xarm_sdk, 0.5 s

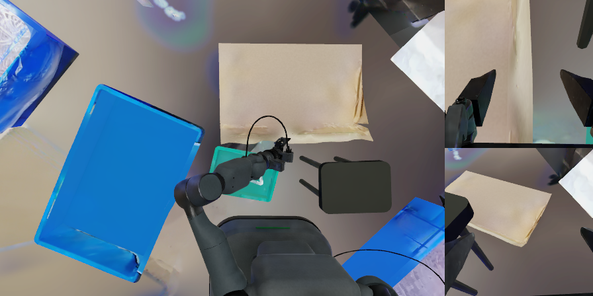R 295 -584 542, 73 38 -57, 46 -89 0, 101. L 422 -73 199, 22 -64 -74, -96 0 -28, 64. Camera 548 275 1615, -10 -3 -99, 0 -100 3
right.set_servo_cartesian([295.1, -583.5, 541.8, -179.8, -55.5, 27.0])
right.set_gripper_position(850)
left.set_servo_cartesian([421.7, -72.8, 199.2, -158.9, -37.9, -103.4])
left.set_gripper_position(533)

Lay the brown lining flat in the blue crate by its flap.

left.set_servo_cartesian([428.3, -86.7, 182.1, -158.7, -37.8, -103.4])
left.set_gripper_position(534)
